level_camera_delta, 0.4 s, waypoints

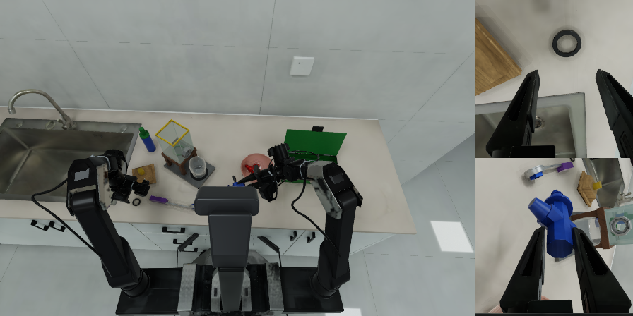R 28 824 389, -91 40 -13, -42 -78 47, 20. L -417 910 383, 0 100 1, -20 1 -98, 49. Camera 981, 1 85 52, 100 -1 0

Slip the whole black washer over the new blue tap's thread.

R500500500500500500480 L499564497499500500501
